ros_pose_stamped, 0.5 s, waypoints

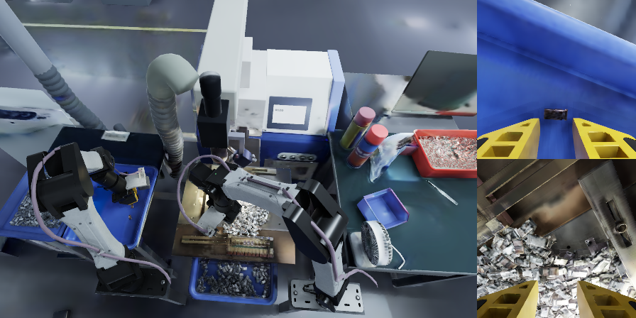R 205 30 101, 1 2 -100, 51 86 2, 27. L 294 388 -3, 7 -24 -97, -92 -38 3, 22. Camera -85 -30 872, 55 3 -84, 7 -100 1
right_pose: {position: {x: 0.2048, y: 0.0302, z: 0.1006}, orientation: {x: 0.267, y: 0.964, z: 0.011, w: 0.002}}
right_gripper: {position: 0.0271}
left_pose: {position: {x: 0.2943, y: 0.3880, z: -0.0029}, orientation: {x: 0.825, y: -0.551, z: 0.096, w: 0.083}}
left_gripper: {position: 0.0225}

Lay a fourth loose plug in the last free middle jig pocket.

right_pose: {position: {x: 0.2044, y: 0.0236, z: 0.0801}, orientation: {x: 0.264, y: 0.964, z: -0.009, w: 0.000}}
right_gripper: {position: 0.0270}
left_pose: {position: {x: 0.2943, y: 0.3904, z: 0.0337}, orientation: {x: 0.820, y: -0.559, z: 0.116, w: 0.035}}
left_gripper: {position: 0.0221}
